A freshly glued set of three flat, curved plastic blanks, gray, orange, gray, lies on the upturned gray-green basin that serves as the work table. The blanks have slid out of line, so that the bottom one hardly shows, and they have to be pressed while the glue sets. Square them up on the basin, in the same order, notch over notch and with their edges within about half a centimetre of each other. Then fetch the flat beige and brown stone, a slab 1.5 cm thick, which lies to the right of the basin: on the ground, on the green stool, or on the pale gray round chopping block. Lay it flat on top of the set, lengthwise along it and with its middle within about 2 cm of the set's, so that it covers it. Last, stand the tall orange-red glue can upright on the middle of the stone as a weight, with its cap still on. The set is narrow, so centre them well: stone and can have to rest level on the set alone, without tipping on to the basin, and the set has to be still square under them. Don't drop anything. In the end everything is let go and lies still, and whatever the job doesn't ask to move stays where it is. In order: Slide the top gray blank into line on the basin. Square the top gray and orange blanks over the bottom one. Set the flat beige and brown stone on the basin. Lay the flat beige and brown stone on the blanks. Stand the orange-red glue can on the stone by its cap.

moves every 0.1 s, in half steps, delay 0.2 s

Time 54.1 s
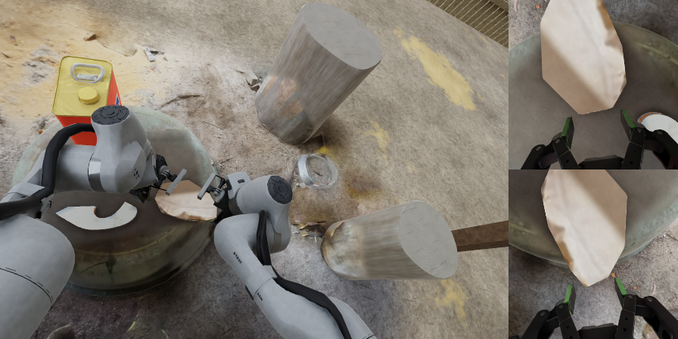C559 R532695303477597508533500594068e584598189 L482697319523597492466500406078e448596211

R494510503 L506510501
R488504504 L508504499
R481502507 L516502496
R475500510 L523500493
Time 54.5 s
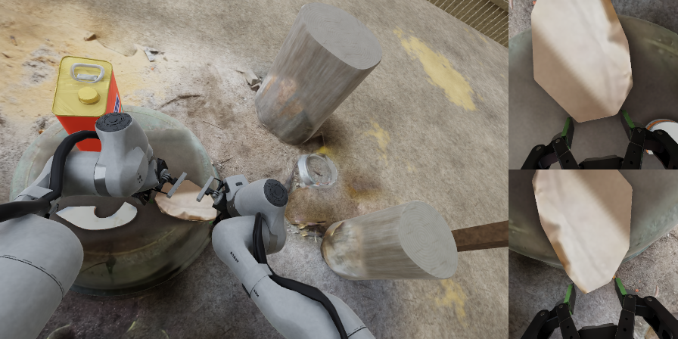C559 R531699303477597508533500594068e583599190 L482702319523597492466500406078e449597213

R477502509 L523502491
R481500509 L519502491
R479500509500500502468 L521502491498500500460
R479500509500500502468 L521502491498500500460
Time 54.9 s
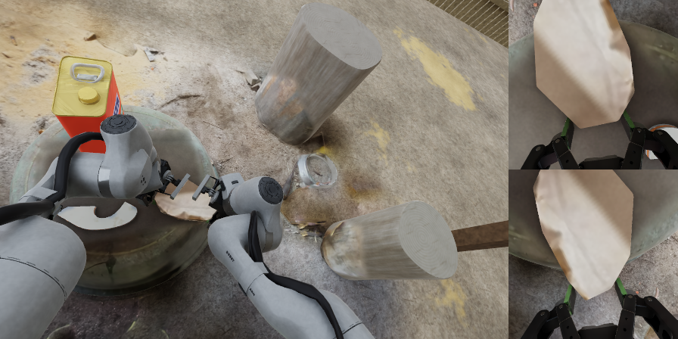C559 R529699304478597508533500594068e583599192 L484702319522597492466500406079e449597212

R477500509502500502468 L521502491498500498460
R477500509 L521502491
R477500509 L521502491
R477500509 L521502491
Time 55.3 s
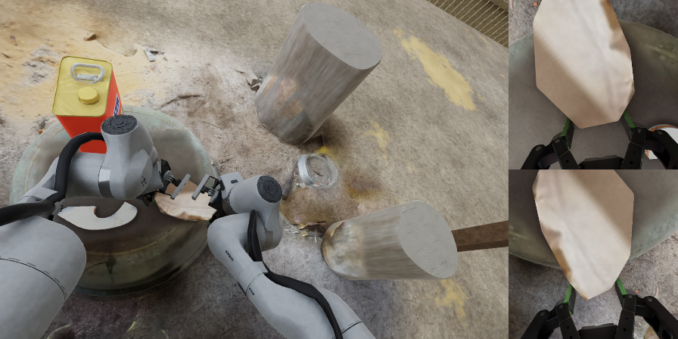C559 R529699304479597507533500594068e583599192 L484702319522597493466500406078e449597212

R477498509 L521498491
R477494509 L521496491
R477480509 L521482491
R477464509 L521466491
R477450507 L523450489
R479446505 L523448489
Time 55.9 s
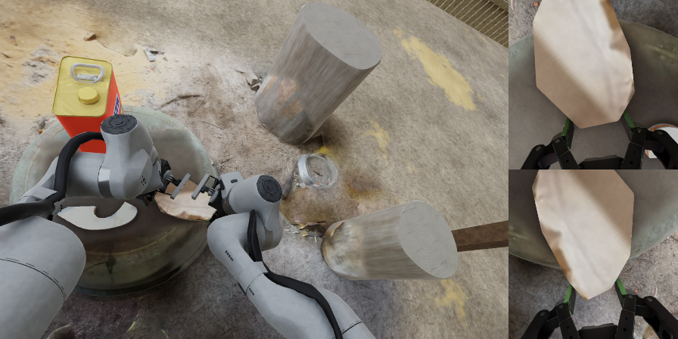C559 R529698304479598507533500594068e583599192 L484701319522597493467501406078e449597212

R479462505 L523462489
R479474505 L523476489
R477488505 L523488489
R477492507 L523492489
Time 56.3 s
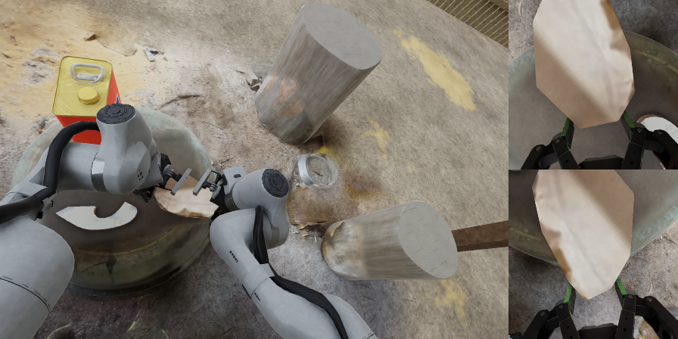C559 R529690304479598507533500594068e583598190 L484693319522597493466501406078e447596210

R477492507 L523494489
R477494505 L523494489
R477494507 L523494489
R477494507 L523494489
R477494507 L523494489
R477494507 L523494489
R477494507 L523494489
R477494507 L523494489
R477494507 L523494489
R477494507 L523494489
R477494507 L523494489
R471494506501498504490 L514494486
R464494505501496504490 L508494483498496498490
R448494504503492506490 L488494473498492498490
R436494501503488506490 L477494467498488498490
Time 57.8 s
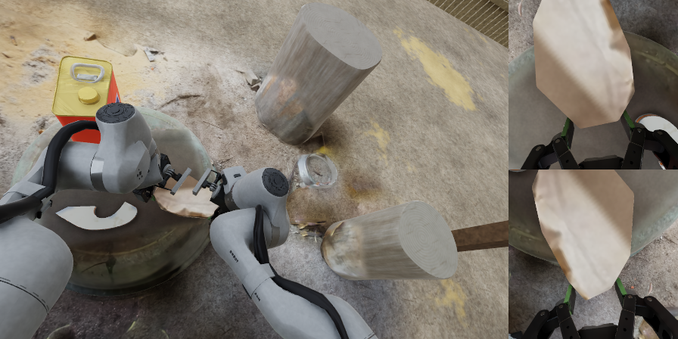C559 R528690304479598507532500595068e583599190 L484692319522597493467500406078e447596209

R423494499503486504490 L464496461497486496490
R419492500501484504490 L460496461499484496490
R419494498501484504490 L460496461500484498490
R419494498501484504490 L460494461500484498490
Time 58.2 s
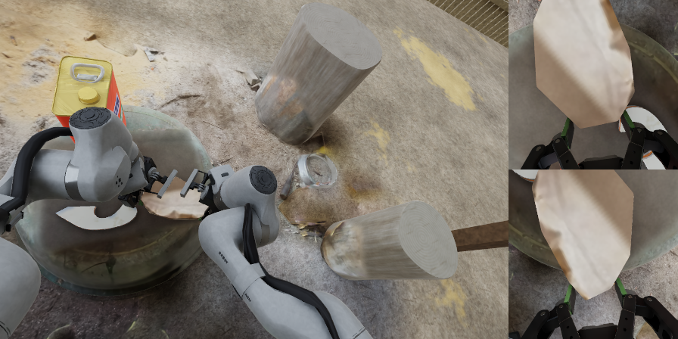C559 R519690303478597505524500597067e581600192 L474692314522597494476500403078e441594203

R419494496501484504490 L462494463500484498490
R417494496501484504490 L460496463500484498490
R417494496501484504490 L461496465500484498490
R417494496501484504490 L461496465499484496490
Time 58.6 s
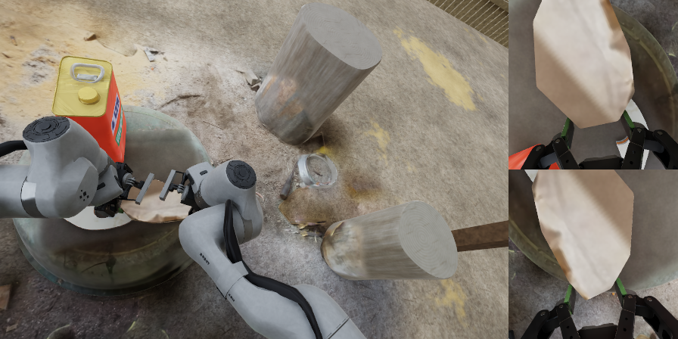C559 R507690302478598503512500599067e578602197 L461692307523597497488500401078e434593193

R414494494499484504490 L461496465499484496490
R414494494499484506490 L461494465500484498490
R414494492501486504490 L461494469500486498490
R414494490501486504490 L459496470500488498490
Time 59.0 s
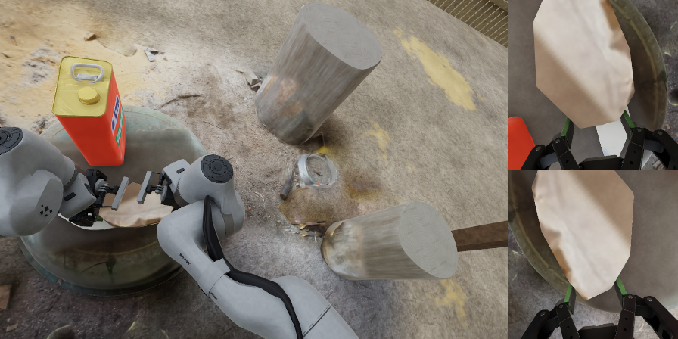C559 R494690301478598500500500600067e574606202 L448692300523597500500500400078e429593184

R411494485499492504490 L458496472500492498490
R408496481499494504490 L456496474500494498490
R414494480 L461496479
R418494480 L465496483
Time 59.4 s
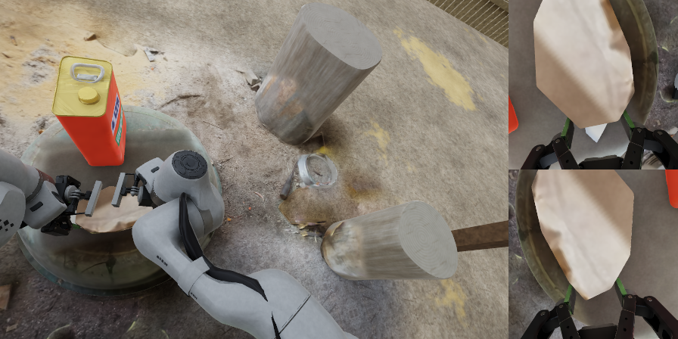C559 R481690299478597498491500600067e570610206 L434692294522597502509500400078e426594177

R443494486 L488496490
R456504490 L501504494
R458512490 L503512495
R458512492 L503512495
